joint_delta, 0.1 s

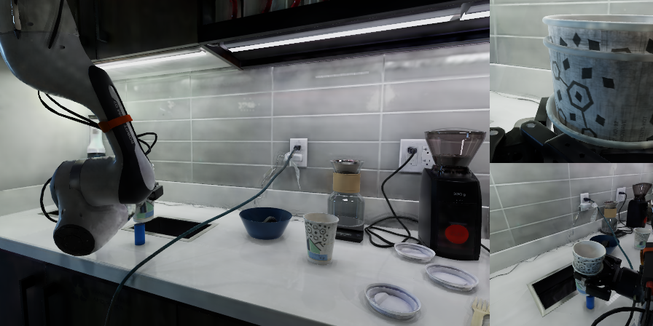R joints 33 7 4 -157 155 99 5, 386 421 172, 48 87 10, 87 -49 3, 84. Camera 250 -406 317, 52 85 -9, 85 -52 0

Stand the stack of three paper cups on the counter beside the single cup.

R499492500489502487495500
